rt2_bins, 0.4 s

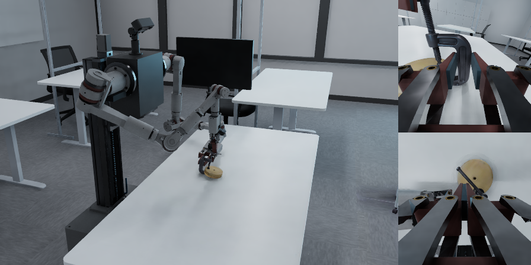R 412 11 122, 1 0 -100, 1 -100 0, 0. L 354 -9 60, -2 -99 -12, -99 0 17, 21. Camera 954 -1671 865, -33 88 -34, 94 35 0

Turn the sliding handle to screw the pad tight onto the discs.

0 136 125 126 128 128 128 255 127 128 128 128 128 128 255
